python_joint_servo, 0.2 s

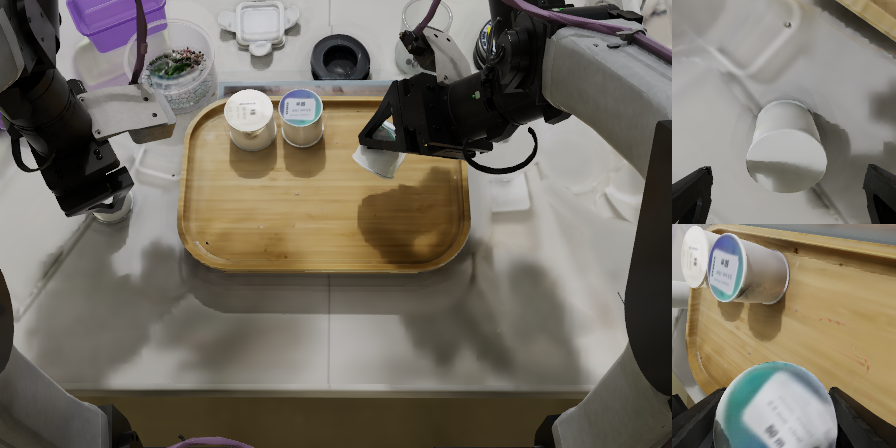R joints 6 102 64 -39 -42 -2, 334 -50 98, 9 69 -72, 25 -72 -65, 50. L joints 11 101 69 -57 1 70, 307 254 74, 1 -1 -100, -87 -50 0, 77. Camera -2 2 704, 37 0 -93, 0 -100 0
right.servo_j([0.108, 1.785, 1.118, -0.689, -0.741, -0.032])
right.gripper.move(0.050)
left.servo_j([0.184, 1.759, 1.196, -0.999, 0.016, 1.230])
left.gripper.move(0.077)

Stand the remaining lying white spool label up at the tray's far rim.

right.servo_j([0.117, 1.832, 1.212, -0.739, -0.760, -0.480])
right.gripper.move(0.035)
left.servo_j([0.188, 1.760, 1.210, -1.020, -0.006, 1.240])
